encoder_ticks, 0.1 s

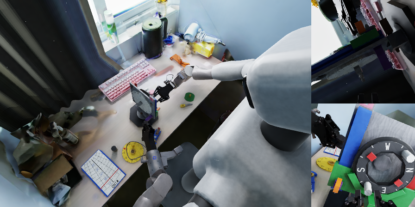R joints 44 37 -77 -53 59 -55 66, 414 -57 98, -3 100 1, 94 2 34, 20. L joints -30 61 101 -122 72 56 8, 338 81 126, 87 -49 -9, 14 42 -90, 11. Camera 91 256 798, 37 -36 -85, -69 -72 0
2548,2474,1174,1445,2721,1417,2799,20,1702,2747,3197,655,2869,2686,2134,11

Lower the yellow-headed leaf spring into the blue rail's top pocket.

2547,2476,1174,1446,2721,1415,2799,19,1702,2747,3197,655,2869,2686,2134,11
